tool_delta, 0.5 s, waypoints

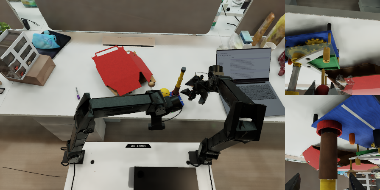R 239 755 515, -60 71 37, -51 2 -86, 57. L 66 741 391, -2 86 52, -100 1 -6, 17. Camera 869, 1 85 53, 100 -2 0

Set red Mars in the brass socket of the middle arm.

R499503500498500500499 L500499500500500500495
